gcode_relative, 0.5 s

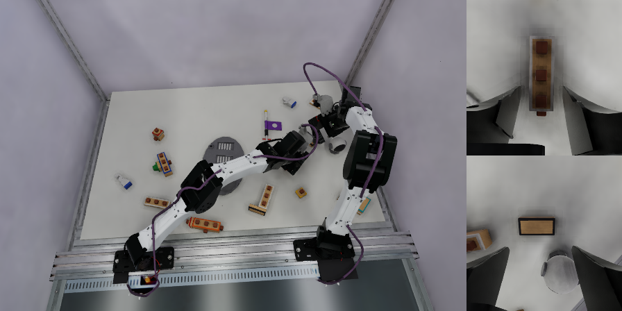R 425 -384 68, 43 24 -87, 48 -88 0, 94. L 331 -243 31, 45 -55 -70, -77 -63 0, 60. Camera -179 4 974, 50 -2 -86, -6 -100 -1

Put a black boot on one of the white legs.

T2 G91 G1 X5.4 Y-6.5 Z-7.7 A0.0 B0.0 C0.0 S59.2
